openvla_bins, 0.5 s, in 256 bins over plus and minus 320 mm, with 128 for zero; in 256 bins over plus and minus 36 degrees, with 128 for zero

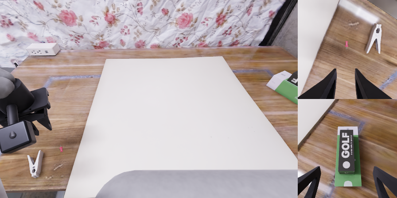R 633 -78 406, -35 -8 93, 90 -32 31, 75. L -264 73 365, 2 70 71, -86 37 -34, 26. Base. Camera 425, 0 -69 -72

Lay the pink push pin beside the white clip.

128 128 128 128 128 128 216 128 127 127 128 128 129 76 128 128 128
